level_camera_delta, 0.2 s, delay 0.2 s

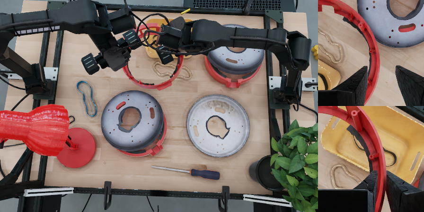R 82 853 415, -13 88 46, 89 -10 45, 8. L -120 810 320, 24 95 -22, -86 10 -50, 31. Camera 1012, 1 98 22, 100 -1 0

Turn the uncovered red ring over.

R500500500500500500492 L503554511503514498499
